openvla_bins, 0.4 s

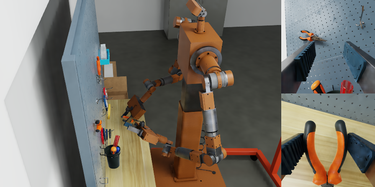R -103 174 2137, -63 70 33, -31 -62 72, 59. L -65 174 1625, -79 -37 -48, -39 -30 87, 42. Camera 1452, 0 -83 -56

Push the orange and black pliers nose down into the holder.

131 114 117 125 111 157 51 128 128 128 128 128 128 122
